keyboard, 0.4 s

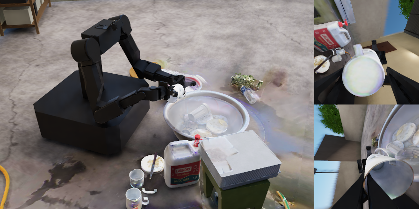R 91 917 1518, 67 18 72, -1 97 -24, 5. L 121 966 1570, -21 -18 -96, -17 -96 22, 98. Camera 1331, 0 56 83, 100 0 0

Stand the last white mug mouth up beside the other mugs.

R> a1 f2 s2 x5 L> d2 f3 w17
